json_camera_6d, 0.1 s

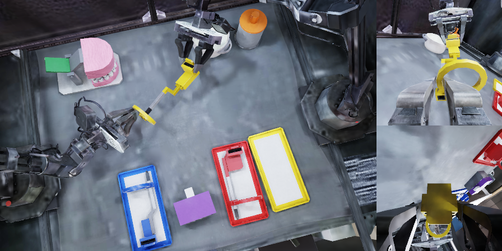R 6 -166 841, -17 89 43, 65 43 -62, 44. L -147 -40 825, 67 -65 36, 72 45 -52, 8. Camera 887, -1 -24 -97
{"right": {"position": [0.006, -0.166, 0.841], "rotation": [0.738, -0.174, 0.652, 0.653, 0.428, -0.625], "gripper": 0.044}, "left": {"position": [-0.147, -0.040, 0.825], "rotation": [-0.175, -0.612, -0.771, 0.721, 0.453, -0.524], "gripper": 0.008}}

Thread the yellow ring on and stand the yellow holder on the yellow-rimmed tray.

{"right": {"position": [0.006, -0.166, 0.841], "rotation": [0.738, -0.175, 0.652, 0.654, 0.427, -0.625], "gripper": 0.000}, "left": {"position": [-0.143, -0.041, 0.823], "rotation": [-0.194, -0.614, -0.765, 0.714, 0.446, -0.540], "gripper": 0.000}}
